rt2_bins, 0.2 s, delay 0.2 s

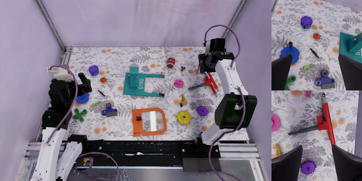R 397 -372 195, 56 -20 -80, -2 -97 23, 56. L 258 299 280, 95 3 -30, 10 -97 22, 84. Camera -194 15 965, 51 2 -86, 1 -100 -1

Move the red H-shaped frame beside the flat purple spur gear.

0 133 122 119 128 135 132 86 128 128 128 128 128 128 0
